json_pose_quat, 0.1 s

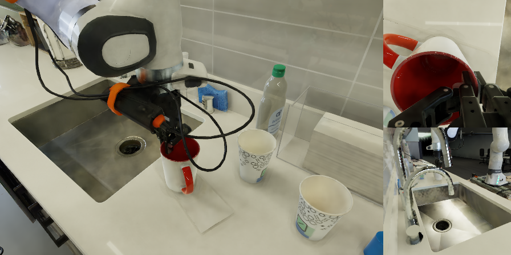R 509 -122 100, -1 3 -100, -4 100 3, 6. Camera 234 -464 500, 57 54 -62, 66 -75 -4
{"arm": {"position": [0.509, -0.122, 0.100], "rotation": [0.005, 0.020, -1.000, -0.013], "gripper": 0.006}}

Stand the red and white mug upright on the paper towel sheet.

{"arm": {"position": [0.510, -0.124, 0.094], "rotation": [0.000, 0.019, -1.000, -0.001], "gripper": 0.000}}
